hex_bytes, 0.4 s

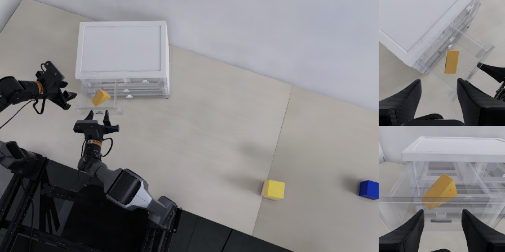R -334 1139 406, -1 31 95, 100 -1 1, 51. L -414 1020 451, 39 84 38, 66 3 -75, 47. Camera 1328, 1 95 30, 100 -1 0

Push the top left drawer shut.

8D07FCA688008008007825D96B77378D181C70083A
